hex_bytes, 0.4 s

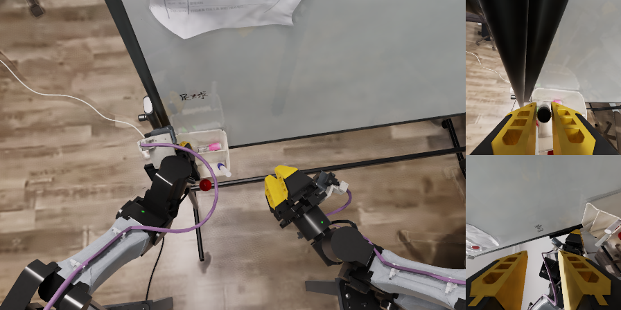R 83 778 192, -60 -5 80, -30 94 -17, 40. L -121 882 283, 5 54 84, 95 -27 11, 16. Camera 1914, 0 96 29, 100 0 0

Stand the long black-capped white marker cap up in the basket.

80080080080080080090F8088047FC7F57FA7EFFFF
